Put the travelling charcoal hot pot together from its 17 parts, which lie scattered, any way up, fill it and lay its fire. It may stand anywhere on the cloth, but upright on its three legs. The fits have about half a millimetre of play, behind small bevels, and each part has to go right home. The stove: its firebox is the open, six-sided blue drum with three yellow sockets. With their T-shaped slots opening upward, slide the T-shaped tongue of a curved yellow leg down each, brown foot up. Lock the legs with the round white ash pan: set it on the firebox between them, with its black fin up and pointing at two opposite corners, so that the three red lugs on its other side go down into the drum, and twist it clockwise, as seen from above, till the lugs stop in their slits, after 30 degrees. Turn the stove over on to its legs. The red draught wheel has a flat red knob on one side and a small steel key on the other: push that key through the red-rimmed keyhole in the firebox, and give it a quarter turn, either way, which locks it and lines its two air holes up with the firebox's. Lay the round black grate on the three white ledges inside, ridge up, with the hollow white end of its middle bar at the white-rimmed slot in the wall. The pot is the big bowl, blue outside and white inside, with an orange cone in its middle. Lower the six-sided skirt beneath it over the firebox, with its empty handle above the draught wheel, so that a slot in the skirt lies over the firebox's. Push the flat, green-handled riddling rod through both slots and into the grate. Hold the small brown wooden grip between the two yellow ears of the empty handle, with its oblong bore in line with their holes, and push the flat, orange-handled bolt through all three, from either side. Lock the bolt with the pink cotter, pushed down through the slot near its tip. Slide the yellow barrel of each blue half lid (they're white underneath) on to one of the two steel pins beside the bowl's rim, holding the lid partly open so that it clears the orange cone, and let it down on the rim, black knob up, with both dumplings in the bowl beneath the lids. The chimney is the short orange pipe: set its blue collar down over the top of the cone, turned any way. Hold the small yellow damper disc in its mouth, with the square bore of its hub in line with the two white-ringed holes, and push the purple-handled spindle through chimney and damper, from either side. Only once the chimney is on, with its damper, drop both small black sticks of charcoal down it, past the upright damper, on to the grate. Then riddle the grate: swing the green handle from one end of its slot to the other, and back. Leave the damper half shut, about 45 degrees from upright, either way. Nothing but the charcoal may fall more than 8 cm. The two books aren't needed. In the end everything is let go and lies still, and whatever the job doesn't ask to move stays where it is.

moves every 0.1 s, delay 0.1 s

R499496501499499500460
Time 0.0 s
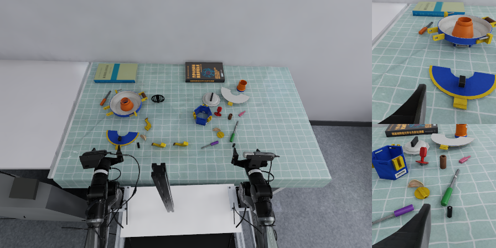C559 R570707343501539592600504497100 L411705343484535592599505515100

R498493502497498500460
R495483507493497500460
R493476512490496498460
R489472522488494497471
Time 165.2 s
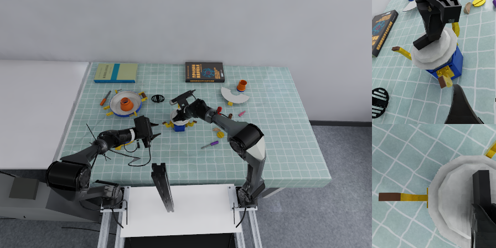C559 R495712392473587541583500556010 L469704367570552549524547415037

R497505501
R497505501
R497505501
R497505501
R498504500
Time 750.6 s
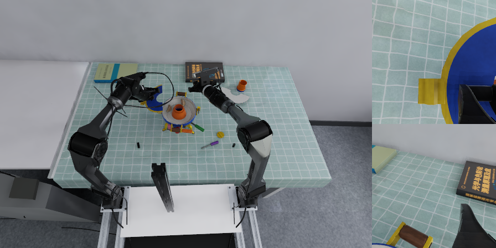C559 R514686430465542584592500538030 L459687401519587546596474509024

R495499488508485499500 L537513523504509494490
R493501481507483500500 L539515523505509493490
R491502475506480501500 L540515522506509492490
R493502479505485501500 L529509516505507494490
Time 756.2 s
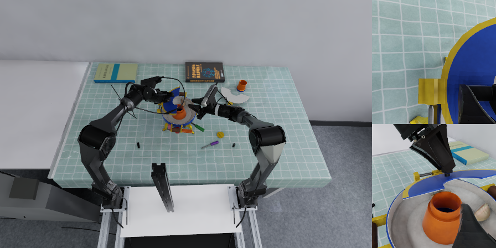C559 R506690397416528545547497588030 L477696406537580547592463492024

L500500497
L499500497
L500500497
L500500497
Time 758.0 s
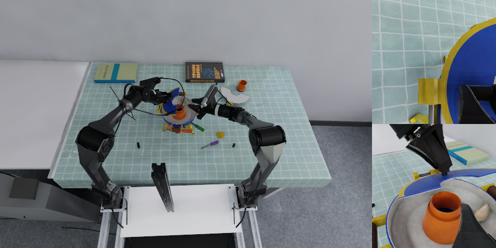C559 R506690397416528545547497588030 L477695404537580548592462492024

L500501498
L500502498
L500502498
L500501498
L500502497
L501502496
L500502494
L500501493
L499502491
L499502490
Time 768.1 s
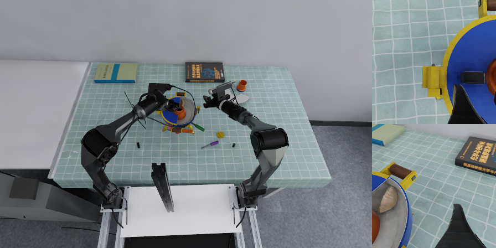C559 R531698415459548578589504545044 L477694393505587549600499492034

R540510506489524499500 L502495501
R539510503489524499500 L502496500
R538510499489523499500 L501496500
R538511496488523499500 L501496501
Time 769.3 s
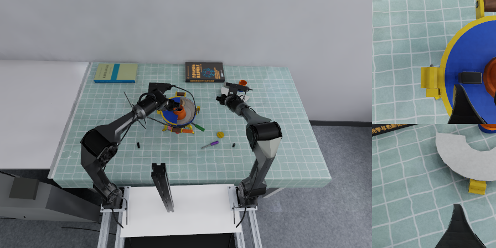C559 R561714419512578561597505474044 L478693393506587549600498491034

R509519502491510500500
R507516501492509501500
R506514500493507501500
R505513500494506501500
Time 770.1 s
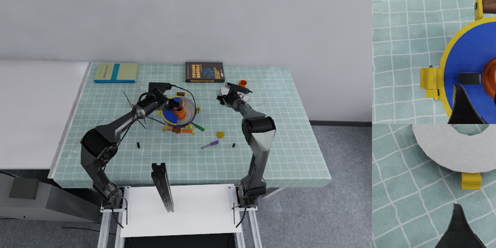C559 R564722420519585549592502461044 L478693393506587550600498491034

R503508498496503499500
R502506499497502499500
R502504499497502499500
R501503499
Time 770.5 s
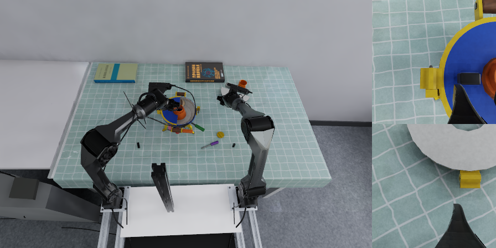C559 R564723420520586547591501459044 L478693393506587550600498491034

R501504499
R501504499
R500504498
R500504498
R500504498
R500504498
R500504498
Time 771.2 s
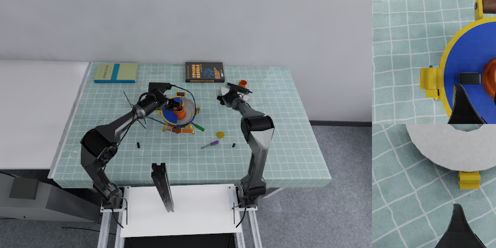C559 R564724420521586546591501458044 L478693393506587550600498491034

R500503499
hold
hold
hold
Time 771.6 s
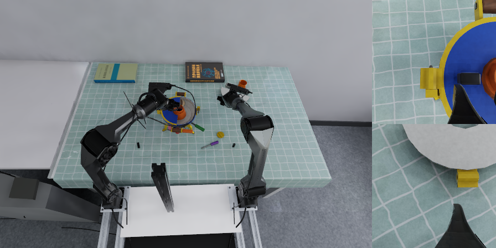C559 R565724420521587544590500457044 L478693393506587550600498491034

hold
R501501502
R502502504
R504505509
R505507513501499500500
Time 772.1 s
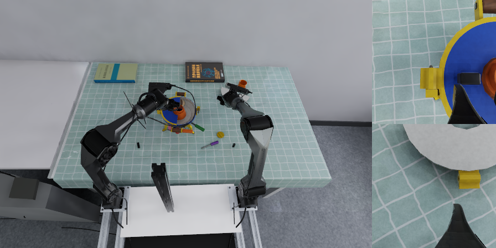C559 R565725421521587544590500457044 L478693393506587550600498491034

R508510516
R508512517
R504507514
R503507512
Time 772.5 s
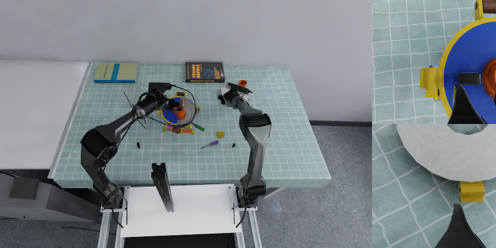C559 R567729425522587543590499456044 L478693393506587550600498491034

R502507511502498499500
R502506511
R502506510
R502505509
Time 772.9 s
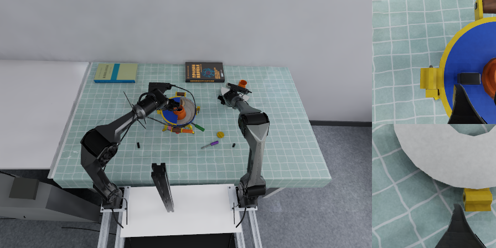C559 R568732427522588543590499456044 L478693393506587549600498491034

R503505509
R503502508
R503502508
R502502508
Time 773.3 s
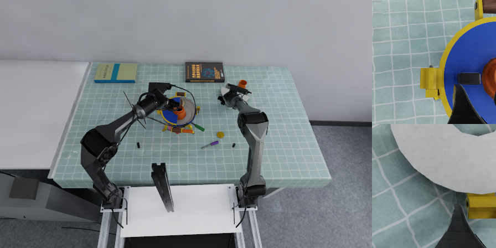C559 R568734428522588543590499457044 L478693393506587549600498491034

R502502507
R501501506
R501499506
R501498505
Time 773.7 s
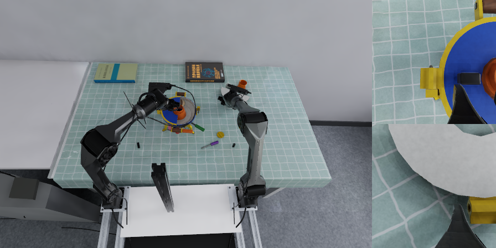C559 R569736429522588543590499457044 L478693393506587549600498491034

R501497505
R501497505
R501497505
R501497504
R501497504
R501497504
R501498504
R501497504
R501497504
R501497504
R501497504
R502497504
R502498504502499501500
R501498503
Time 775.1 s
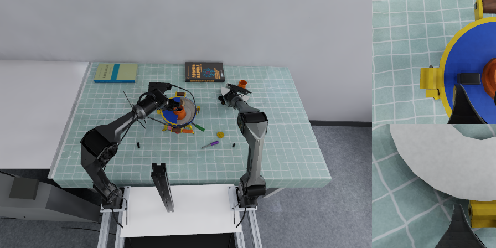C559 R569736430522587544590499457044 L478693393506587549600498491034

R501499502
R499499501
hold
hold
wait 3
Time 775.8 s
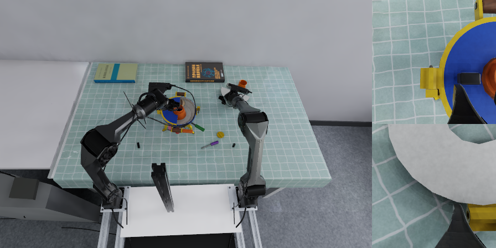C559 R569735430521587545590500457044 L478693393506587549600498491034

hold
hold
hold
hold
R500499500501500500460
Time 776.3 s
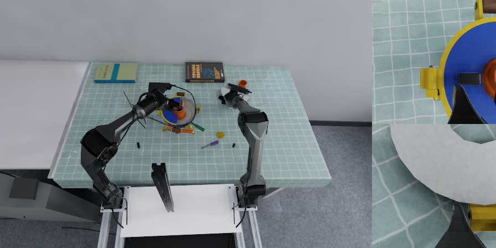C559 R569735430521587545591500458044 L478693393506587549600498491034

R500499500501500500460
R500500499500501500471
R501500499500501499474
R501500499500500499474
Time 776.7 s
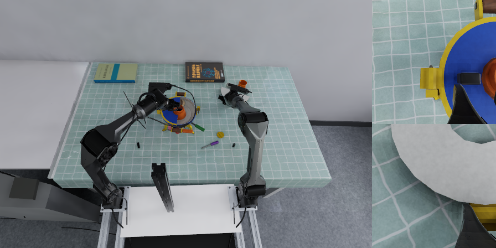C559 R569735431520587546591501458027 L478693393506587549600498491034

R501500499500500499474
hold
hold
hold
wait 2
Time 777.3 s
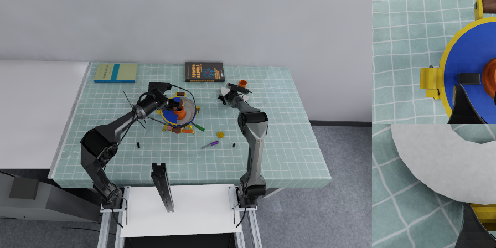C559 R569735431521586546591501458027 L478693393506587549600498491034

hold
hold
R500496499
R499494498
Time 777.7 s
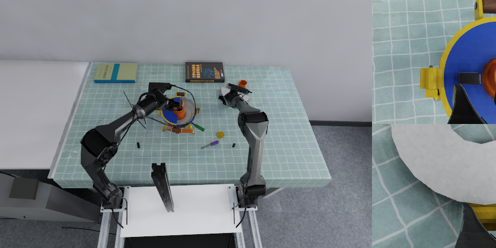C559 R569735431521586546591500458027 L478693393506587549600498491034

R499486497
R499478497
R499474495
R498472495
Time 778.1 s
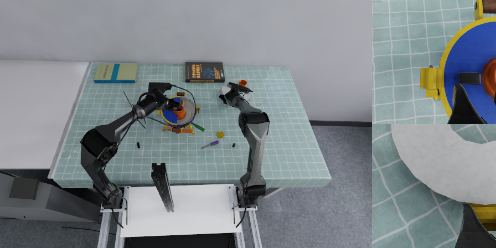C559 R570732430522586546590500457027 L478693393506587549600498491034

R497477497
R496482498
R496489499
R497493500
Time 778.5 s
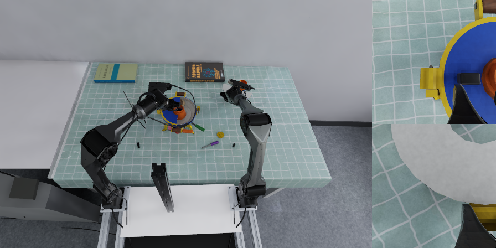C559 R570726429522586546590500457027 L478693393506587549600498491034

R497495500
R497495500
R497495500
R497495500
R497495500
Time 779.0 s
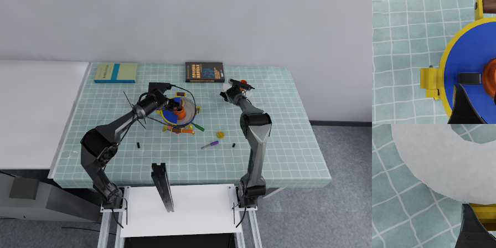C559 R570725429522586545590500457027 L478693393506587549600498491034

R497496501
R498497501
hold
hold
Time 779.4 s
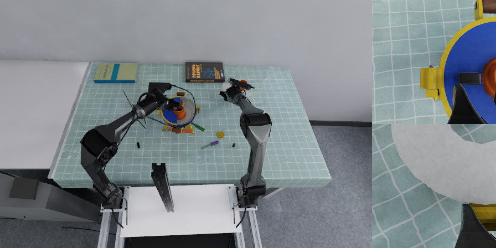C559 R569724429521586546590500457027 L478693393506587549600498491034

hold
R497495496500501502490 L498500501501499498507
R494491492500502504490 L497499502502498497507
R488484483499505507490 L496497503505496493500
R483481474499506510490 L495495504507494490500
R485486475498506509490 L496495504506495490500
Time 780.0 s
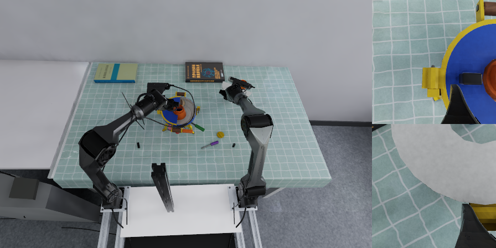C559 R566719426518587546589505455027 L477692393508585551600494494041

R484486474498506511490 L496494504507495490500
R483485471497507512490 L495494504508495489500
R481484467497507513490 L494494503508495488500
R479483466497508513490 L493493503508495487500
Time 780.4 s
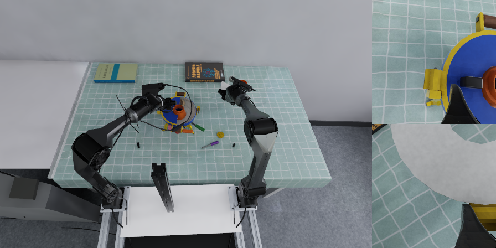C559 R560712418511589544585515450027 L475691394515581557598482500041

R479484465497508514490 L493492503508495487500
R480486468496507513490 L494492502508495487500
R478486470496508515490 L494491500509495485500
R474485472495509517490 L493490498510495483500
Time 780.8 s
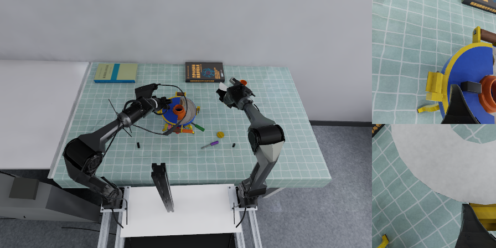C559 R553704408500590543578526443027 L472689394522573564595468505041

R481491481496507513490 L495492499508497487500
R479491486496509514490 L495492497507497486500
R475490489495510516490 L494491495508497484500
R469485489494511519490 L492490491509496481500
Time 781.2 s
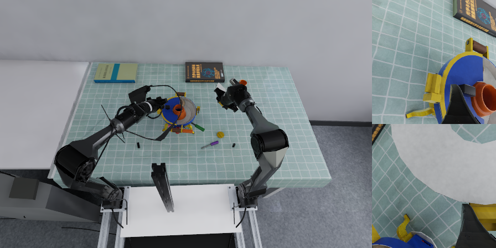C559 R546699402490591540568536436027 L469686393529564571588453507041

R466480490495511521490 L492489489509495478500
R465477490494511521490 L493488487509496478500
R465476489493511522490 L493488486509497478500
R465475488492510521490 L494488483508499479500
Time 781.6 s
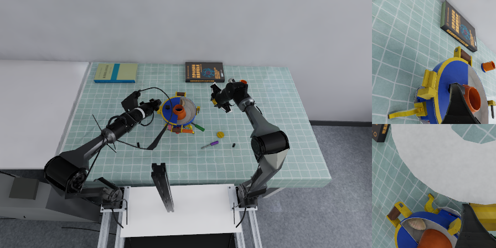C559 R535692399474589538550546427027 L466683389537550578574433508041

R465475486492509521490 L494488481508499479500
R475483490494506515490 L497491486506500485500
R476482489494505515490 L497492486505500484500
R474479488493505516490 L496492483505500483500
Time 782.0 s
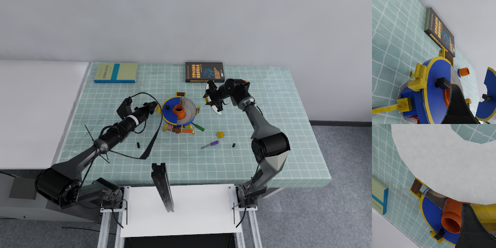C559 R524684396459584535534550420027 L463680384544537582559419505041

R478482489493505513490 L497494485505500485500
R477480487492504514490 L497494483506501486500
R475477486491504515490 L495493481506501484500
R478480487492503514490 L496493482505501485500
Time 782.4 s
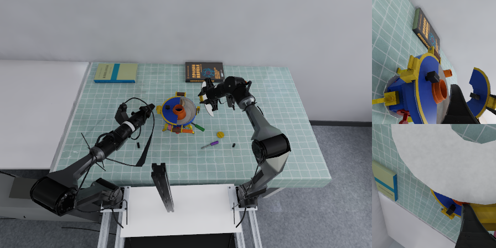C559 R517677392448579532523549416027 L461678379548525584545410501041

R477478485492503514490 L497493482504502486500
R475475483491503515490 L497494482504502486500
R478477485491502514490 L498495483504502488500
R478475482490501514490 L500497486504502491500
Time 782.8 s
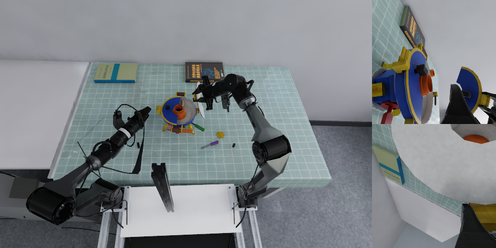C559 R509669387437573528513545412027 L459676374551514585529404499041

R477474481490501515490 L500497489503502494500
R479476482490501514490 L500497492502501495500
R474478481489499515490 L500498495501501496500
R469479481488498516490 L501499497
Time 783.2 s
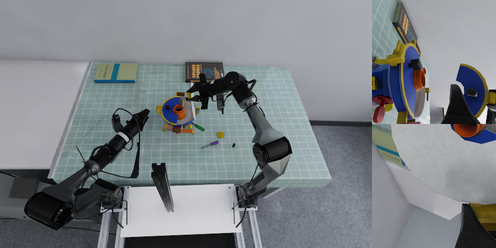C559 R502661382427564522506539408027 L459676371552509585523403496041

R475486486490498513490 L501500497
R470496491489498514490 L501500497
R464504495488498515490 L502500497
R468508499490498512490 L502500498
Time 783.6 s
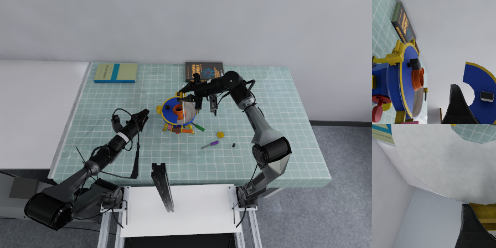C559 R493654376417553514504531405027 L458675371552509585521402497041

R466516504489500512490 L502500498
R467519507489501512490 L502500498
R467520508489502512490 L502500498
R472520508490503510490 L502500498
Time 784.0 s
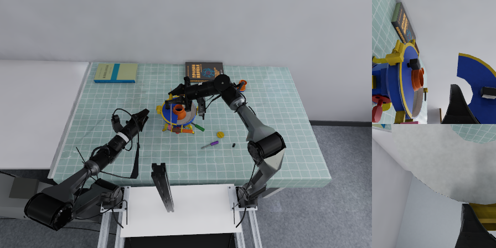C559 R482657376410542507503522402027 L458675371552508585521402497041

R477518508491504508490 L502500498
R482516508492504506490 L502500497
R486515507492503505490 L503500497
R488514507493503503490 L503500497
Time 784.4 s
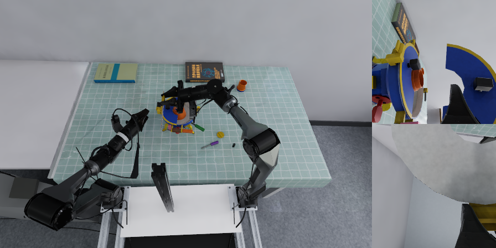C559 R475661377406534506499515401027 L458675371552508585521402497041

R491513506494503502490 L502500498
R491514506495503502490 L502501498
R492514506494503502490 L502500498
R492515506494503502490 L502500498
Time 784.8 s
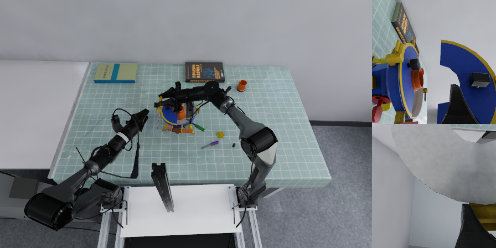C559 R472662377405532506497511401027 L458675371552508585521402497041

R493514506494503502490 L502501498
R495512505496502501490 L502501497
R497511505497502500490 L503501497
R498510504497501500490 L503501498
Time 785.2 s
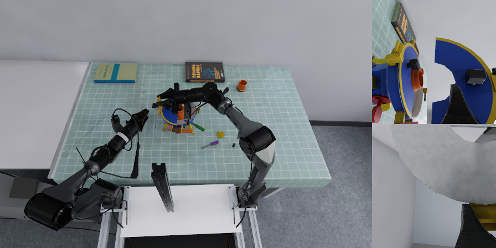C559 R470663378405530506496509400027 L458675371552508585521402497041

R499510504497501500490 L502500498
R499510504497502499490 L502500498
R499510504497502499490 L502500498
R499510504496502499490 L502500498
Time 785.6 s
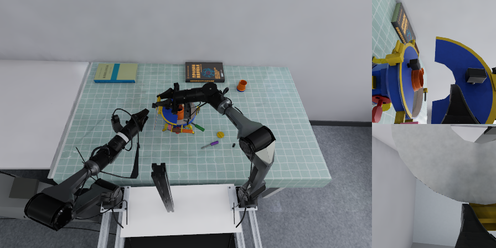C559 R470663378405529506496509400027 L458675371552508585521402497041

R499510503496501499490 L502500498
R499510503497501499490 L503501498
R499510503497501499490 L503500498
R499510504497502499490 L502500498
R499510504497502499490 L502501498
R499510503496501499490 L502501498
R499510503496501499490 L504499499
R499510503496501499490 L505498500503501501500
R500509504497502499490 L507496504504500501500
R500509504497502499490 L509494507504500501500
R500510504497502499490 L511493511504500501500
R499509503497501499490 L512494513504499501500
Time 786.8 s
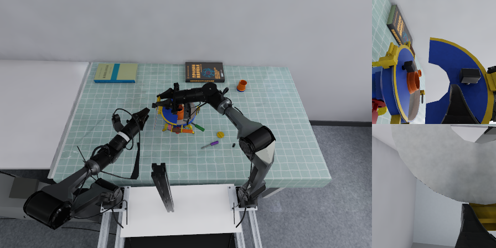C559 R470664378405529506496509400027 L460673372551506586522403493041

R499509503497501499490 L511496512503500501500
R499509503497501499490 L510498512
R500509504497501499490 L507500508
R500509504497501499490 L508499507
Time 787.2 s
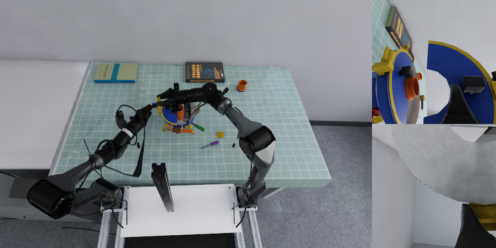C559 R470664378405529506496509400027 L462673376551506586523403493041

R499509504497502499490 L507499507
R499509504497502499490 L507499507
R499509504497502499490 L508499507
R500509503497501499490 L508499507
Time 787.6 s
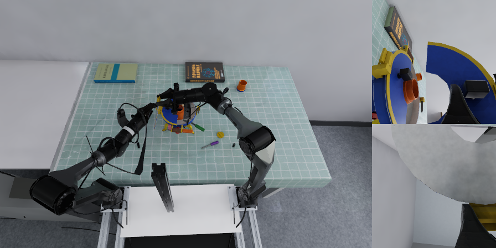C559 R470664378405529506496509400027 L463673378551506586523403493041

R500509504497501499490 L507499506
R499509503497501499490 L506500505
R500509504497502499490 L505500503
R500509504497502499490 L504500502
